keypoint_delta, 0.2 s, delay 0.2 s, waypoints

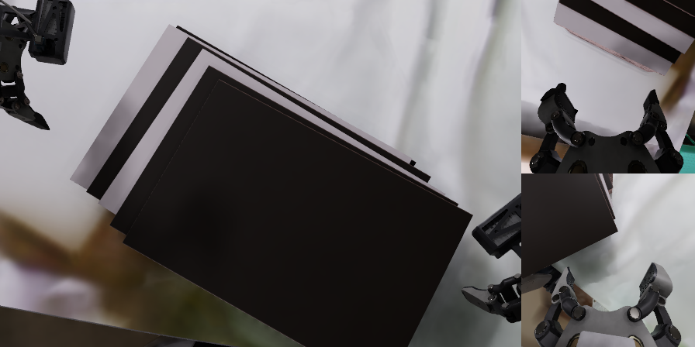R 299 763 24, -26 90 35, 81 0 59, 121. L -265 760 258, 51 86 -3, -9 1 -100, 121. Camera 877, 0 99 17, 100 0 0

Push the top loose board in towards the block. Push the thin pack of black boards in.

R501500499501502497500502499 L501501504488503495498505494
